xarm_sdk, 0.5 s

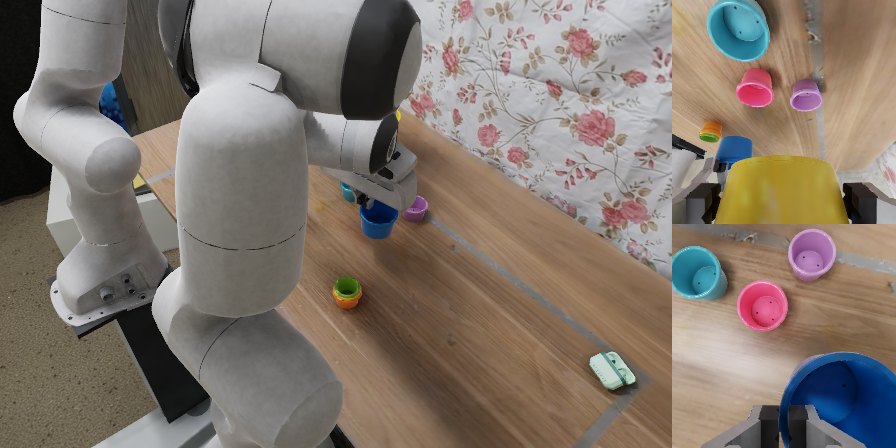R 408 6 139, 1 3 -100, 24 -97 -2, 5. L 553 132 196, -21 -79 -57, 97 -25 -1, 71. Camera -117 -556 837, 45 55 -70, 78 -63 0
right.set_servo_cartesian([407.7, 5.7, 139.2, -178.6, -1.0, 13.7])
right.set_gripper_position(54)
left.set_servo_cartesian([553.1, 132.4, 196.1, -179.0, 55.1, 76.3])
left.set_gripper_position(769)

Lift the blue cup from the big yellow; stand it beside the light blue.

right.set_servo_cartesian([431.5, 65.6, 140.4, -179.8, -0.1, 1.8])
right.set_gripper_position(23)
left.set_servo_cartesian([564.3, 205.2, 197.3, -179.9, 55.0, 79.1])
left.set_gripper_position(728)
